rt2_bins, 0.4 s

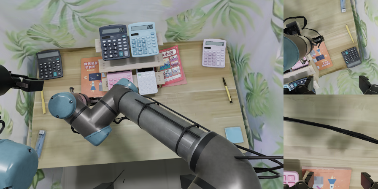R 452 243 94, 31 1 -95, -4 100 0, 88. L 438 335 410, 41 -3 -91, 30 95 10, 87. Camera 192 27 922, 31 -3 -95, -9 -100 0

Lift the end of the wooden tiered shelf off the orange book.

0 128 128 128 128 128 128 0 192 92 92 133 147 52 1
